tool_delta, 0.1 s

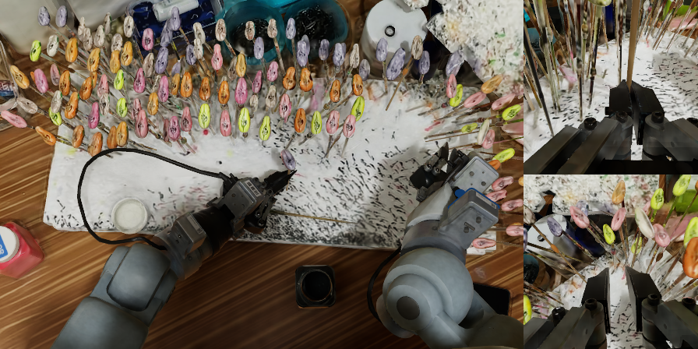R 268 973 287, 29 62 73, 81 25 -53, 14. L 47 1074 280, 73 33 60, 64 0 -77, 3. Camera 1210, 0 97 25, 100 0 0

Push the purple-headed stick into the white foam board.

R503508509496502505501 L500500500500500500497
